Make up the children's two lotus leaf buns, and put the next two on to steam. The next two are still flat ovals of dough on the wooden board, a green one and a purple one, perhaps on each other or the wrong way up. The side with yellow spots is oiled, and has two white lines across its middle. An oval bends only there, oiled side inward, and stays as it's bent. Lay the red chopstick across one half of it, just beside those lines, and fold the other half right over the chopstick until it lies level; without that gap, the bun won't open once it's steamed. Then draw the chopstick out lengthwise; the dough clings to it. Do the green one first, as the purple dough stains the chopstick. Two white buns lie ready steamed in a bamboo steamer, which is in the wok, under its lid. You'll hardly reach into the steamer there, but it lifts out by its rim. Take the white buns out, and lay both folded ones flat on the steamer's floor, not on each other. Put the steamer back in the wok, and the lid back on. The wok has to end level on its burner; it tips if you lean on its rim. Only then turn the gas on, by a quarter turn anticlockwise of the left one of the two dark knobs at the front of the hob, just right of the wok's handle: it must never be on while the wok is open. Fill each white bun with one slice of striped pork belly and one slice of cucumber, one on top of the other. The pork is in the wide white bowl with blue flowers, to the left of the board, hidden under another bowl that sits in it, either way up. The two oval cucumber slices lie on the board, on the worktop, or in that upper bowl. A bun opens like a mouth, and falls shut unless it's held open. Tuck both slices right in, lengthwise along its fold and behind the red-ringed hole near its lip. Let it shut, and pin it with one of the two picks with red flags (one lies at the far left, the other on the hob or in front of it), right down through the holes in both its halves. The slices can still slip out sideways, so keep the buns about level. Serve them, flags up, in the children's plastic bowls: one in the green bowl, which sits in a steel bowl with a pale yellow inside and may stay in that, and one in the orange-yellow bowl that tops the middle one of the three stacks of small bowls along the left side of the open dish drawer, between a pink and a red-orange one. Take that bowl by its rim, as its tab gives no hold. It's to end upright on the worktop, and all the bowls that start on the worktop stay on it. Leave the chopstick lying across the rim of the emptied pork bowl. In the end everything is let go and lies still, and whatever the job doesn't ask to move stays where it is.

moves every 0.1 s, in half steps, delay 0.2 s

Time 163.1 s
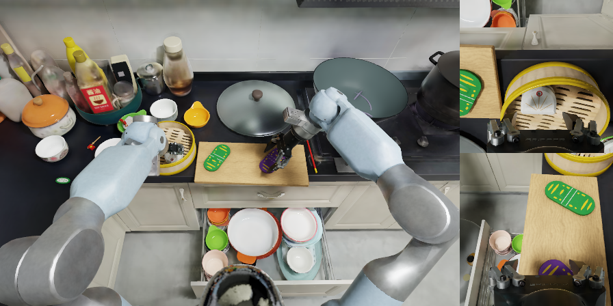C555 R533704382452588497496501600082e598626299 L450703394500586552400498502073e434604272

L506502499
L504502500
hold
hold
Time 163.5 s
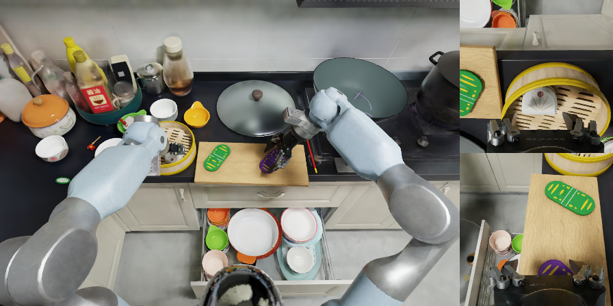C555 R533704382452588497496501600082e598626299 L450703394500586552400498502073e431605273

L501526514500502500500
L499552530
L500550524498502500500
L502536520e477520532
L504530522e475520530
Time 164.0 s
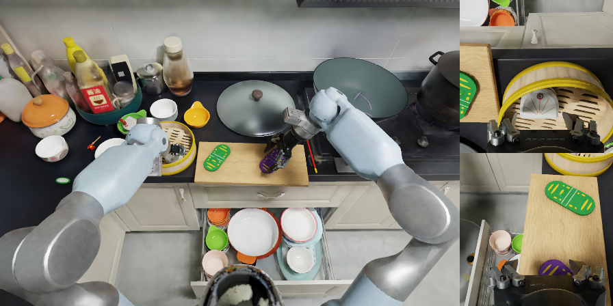C555 R533704382452588497496501600082e598626299 L450711397500586551400498503073e430607278

L504534518
L503528516
L503520510
L503512506
